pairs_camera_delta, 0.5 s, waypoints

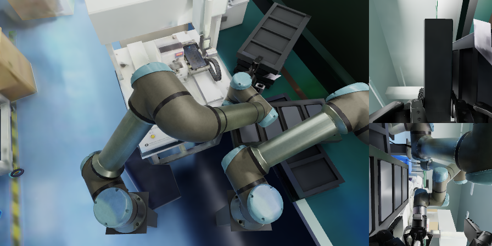R 648 -102 871, -100 7 -3, 0 -46 -89, 88. L 359 -298 1037, 54 -75 39, -1 46 89, 35. Camera 958, 0 -46 -89

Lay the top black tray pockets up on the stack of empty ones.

R: position x=+1 y=+0 z=+0 rotation rx=-0.1 ry=-0.1 rz=+0.1 | L: position x=+5 y=+16 z=+45 rotation rx=-5.3 ry=-3.6 rz=+0.6 grip=-35
